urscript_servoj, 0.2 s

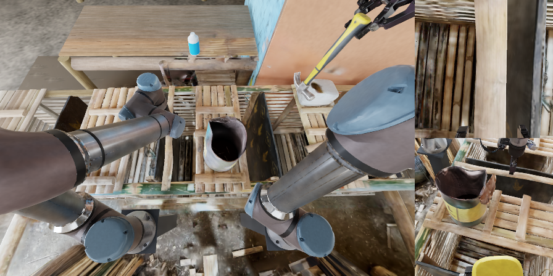R joints 55 -72 41 -35 -71 37, 505 -385 511, -13 48 -87, 97 26 0, 38. L joints 64 -75 122 -136 -90 -29, 486 218 35, 0 0 -100, -6 100 0, 48. Camera 72 19 774, 41 -1 -91, -2 -100 1
servoj([0.9671, -1.2530, 0.7148, -0.6166, -1.2318, 0.6475]) # right
rq_move(145) # right
servoj([1.1162, -1.3118, 2.1272, -2.3729, -1.5691, -0.5027]) # left
rq_move(114) # left

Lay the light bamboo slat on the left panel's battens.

rq_move(255) # right
servoj([1.1143, -1.2717, 2.1418, -2.4271, -1.5693, -0.5055]) # left
rq_move(113) # left
